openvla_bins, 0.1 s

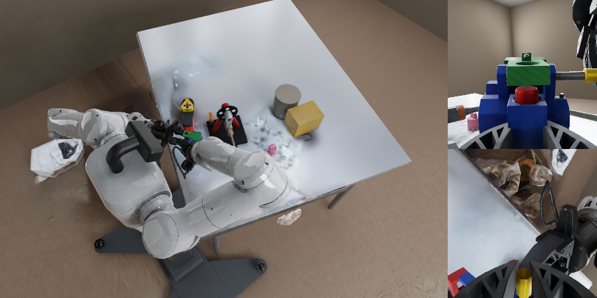R -151 -1 1187, -44 -5 90, -74 -55 -39, 10. L -157 -42 1258, 92 26 -30, -37 82 -43, 25. Camera 1199, 0 -51 -86

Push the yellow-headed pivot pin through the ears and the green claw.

128 127 129 128 128 128 0 128 128 128 128 128 128 0
